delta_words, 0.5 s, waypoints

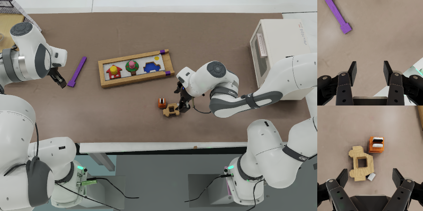R 80 1122 536, -37 93 6, -4 -8 100, 83. L -431 992 565, 0 100 1, 70 0 -72, 49. Camera 1200, 0 91 42, 100 0 0

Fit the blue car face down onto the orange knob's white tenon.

R right 18 near 16 tipnear 2 ccw 5 tipleft 1 open 1 L up 1 tipaway 0
